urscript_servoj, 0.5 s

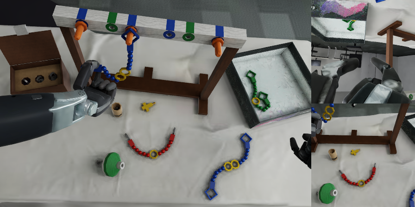R joints -33 -113 56 -98 84 12 -48, 316 -400 196, 81 18 -56, -27 96 -8, 22, tips 9 19 126, 9 72 143, -2 35 87, -18 32 83, -36 29 82. L joints -115 51 -107 -94 -139 -40 10, 483 106 230, 98 -11 -16, -17 -4 -98, 13, tips -8 15 126, -4 60 142, 4 34 85, 21 31 80, 37 31 78. Camera 154 1 757, 40 -7 -91, -1 -100 7
servoj([-0.5819, -1.9795, 0.9705, -1.7135, 1.4667, 0.2182, -0.8452]) # right
rq_move(196) # right
set_thumb([0.009, 0.019, 0.126]) # right
set_index([0.009, 0.072, 0.143]) # right
set_middle([-0.002, 0.035, 0.087]) # right
set_ring([-0.018, 0.032, 0.083]) # right
set_little([-0.036, 0.029, 0.082]) # right
servoj([-2.0098, 0.8857, -1.8620, -1.6348, -2.4181, -0.6929, 0.1801]) # left
rq_move(221) # left
set_thumb([-0.008, 0.015, 0.126]) # left
set_index([-0.004, 0.060, 0.142]) # left
set_middle([0.004, 0.034, 0.085]) # left
set_ring([0.021, 0.031, 0.080]) # left
set_little([0.037, 0.031, 0.078]) # left

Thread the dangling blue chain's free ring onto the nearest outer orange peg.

rq_move(181) # right
servoj([-2.4578, 0.9397, -2.0783, -1.7013, -2.4116, -0.6570, 0.4929]) # left
rq_move(255) # left
set_thumb([-0.008, 0.014, 0.126]) # left
set_index([-0.004, 0.061, 0.142]) # left
